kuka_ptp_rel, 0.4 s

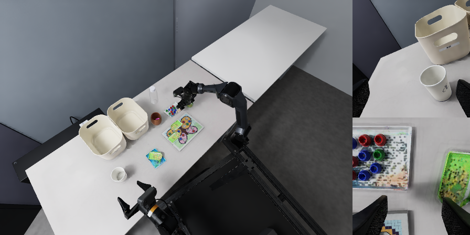R joints 15 117 -75 -1 45 12, 401 -244 49, 15 -1 -99, -7 -100 0, 64. L joints -8 6 -4 33 17 -4, 180 337 198, 97 18 -18, 8 -87 -48, 100. Camera -7 246 972, 36 -36 -86, -70 -72 1

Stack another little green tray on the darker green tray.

R: PTP_REL {A1 -4.20, A2 1.88, A3 -2.50, A4 -0.03, A5 0.55, A6 -0.95}
R: GRIP(64.2)
